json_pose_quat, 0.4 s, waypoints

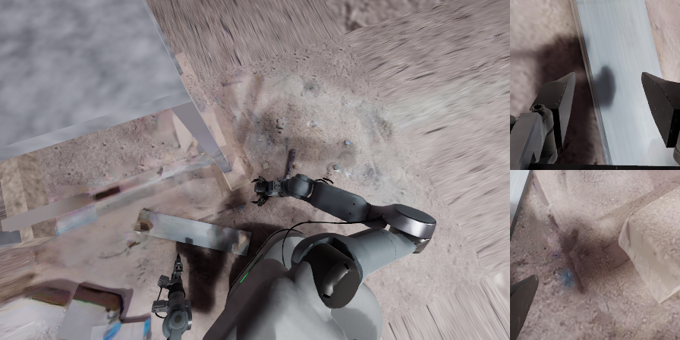R 273 -272 219, 54 43 -72, 61 -79 -2, 100. L 353 237 129, 67 -27 -69, 21 -83 52, 47. Camera 181 -208 1170, 15 -17 -97, -77 -64 -1
{"right": {"position": [0.273, -0.272, 0.219], "rotation": [0.129, -0.880, -0.297, -0.348], "gripper": 0.100}, "left": {"position": [0.353, 0.237, 0.129], "rotation": [0.222, 0.900, 0.194, 0.323], "gripper": 0.047}}

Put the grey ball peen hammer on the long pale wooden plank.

{"right": {"position": [0.244, -0.354, 0.184], "rotation": [0.143, -0.827, -0.494, -0.228], "gripper": 0.075}, "left": {"position": [0.316, 0.290, 0.192], "rotation": [0.122, 0.920, 0.009, 0.372], "gripper": 0.046}}
